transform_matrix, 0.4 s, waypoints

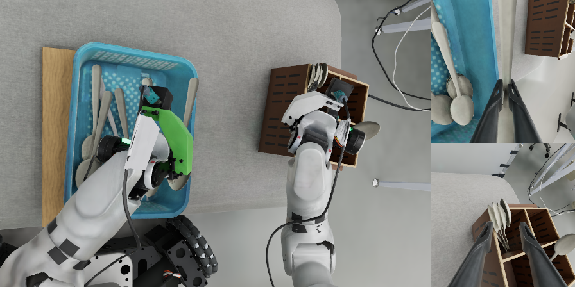R 369 -311 192, 68 -60 -42, -41 -79 46, 29. L 288 -51 152, 22 -71 -67, -14 -70 70, 7. Camera 312 193 716, -5 -47 -88, -1 -88 48
right matrix: 0.607 -0.411 0.680 0.369 0.138 -0.788 -0.600 -0.311 0.782 0.459 -0.422 0.192; gripper: 0.029
left matrix: 0.964 -0.143 0.223 0.288 0.061 -0.700 -0.712 -0.051 0.258 0.700 -0.666 0.152; gripper: 0.007

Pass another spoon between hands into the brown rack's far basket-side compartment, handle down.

right matrix: 0.087 -0.179 0.980 0.345 0.297 -0.934 -0.197 -0.233 0.951 0.308 -0.028 0.169; gripper: 0.030
left matrix: 0.930 0.123 0.345 0.298 0.363 -0.181 -0.914 -0.095 -0.050 0.976 -0.213 0.213; gripper: 0.000
